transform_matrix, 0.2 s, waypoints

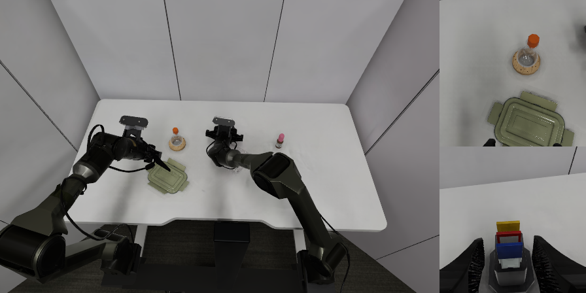R 495 -9 74, 90 -9 -43, -11 -99 -2, 38. L 280 243 208, 49 -10 -86, -20 -98 0, 42. Camera -162 -14 910, 56 3 -83, 5 -100 0
right matrix: 0.430 -0.112 0.896 0.495 -0.062 -0.994 -0.094 -0.009 0.900 -0.015 -0.435 0.074; gripper: 0.038
left matrix: 0.846 -0.197 0.495 0.280 -0.171 -0.980 -0.099 0.243 0.505 -0.001 -0.863 0.208; gripper: 0.042

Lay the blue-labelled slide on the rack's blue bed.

right matrix: 0.440 -0.100 0.892 0.497 -0.041 -0.995 -0.091 -0.009 0.897 0.003 -0.442 0.067; gripper: 0.009
left matrix: 0.850 -0.202 0.487 0.280 -0.172 -0.979 -0.106 0.243 0.498 0.006 -0.867 0.207; gripper: 0.040
